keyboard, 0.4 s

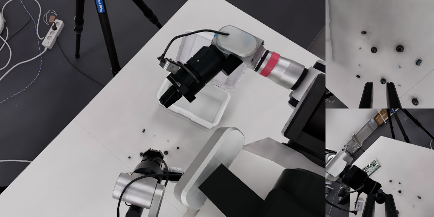R 10 667 236, -73 29 -61, -35 61 71, 14. L -33 849 77, 11 92 39, -18 40 -90, 18. Camera 940, 0 95 31, 100 0 0

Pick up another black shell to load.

R> x14 L> a10 f37 s68 k16 q15
